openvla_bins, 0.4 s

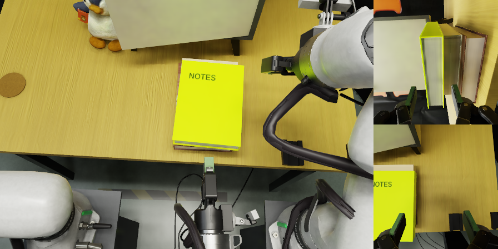R 224 -115 644, 2 -10 100, 100 5 -2, 90. L 55 100 777, 0 -93 35, 0 35 93, 60. Camera 863, 0 -35 -94

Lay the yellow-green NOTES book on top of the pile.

128 128 128 128 128 128 255 128 131 126 128 128 128 168
